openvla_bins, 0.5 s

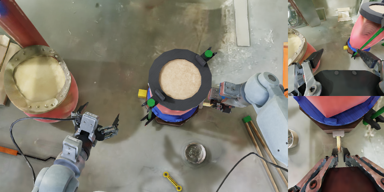R 259 33 1247, -30 18 94, 16 -96 23, 13. L -125 37 1020, 30 -61 73, 93 34 -9, 101. Camera 1247, 0 -23 -97

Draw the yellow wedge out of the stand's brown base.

127 128 128 128 127 129 84 128 128 128 128 128 128 255
